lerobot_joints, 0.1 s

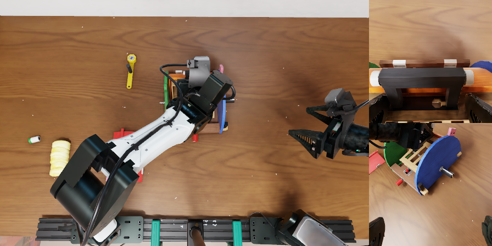R joints -32 75 62 -74 -58 -72, 254 -244 231, 49 69 -53, 71 -67 -21, 83. L joints -43 107 69 -10 -32 -31, 418 2 127, 79 2 -61, 3 -100 1, 66. Camera 63 34 786, 32 0 -95, 1 -100 0
{"right_j1.pos": -32.3, "right_j2.pos": 74.7, "right_j3.pos": 61.6, "right_j4.pos": -74.2, "right_j5.pos": -57.9, "right_j6.pos": -71.9, "right_grip.pos": 92, "left_j1.pos": -42.9, "left_j2.pos": 107.0, "left_j3.pos": 69.4, "left_j4.pos": -9.7, "left_j5.pos": -32.2, "left_j6.pos": -30.8, "left_grip.pos": 72}

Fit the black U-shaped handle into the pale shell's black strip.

{"right_j1.pos": -32.3, "right_j2.pos": 74.7, "right_j3.pos": 61.6, "right_j4.pos": -74.2, "right_j5.pos": -57.9, "right_j6.pos": -71.9, "right_grip.pos": 91, "left_j1.pos": -42.1, "left_j2.pos": 106.9, "left_j3.pos": 69.6, "left_j4.pos": -10.5, "left_j5.pos": -32.7, "left_j6.pos": -31.2, "left_grip.pos": 78}
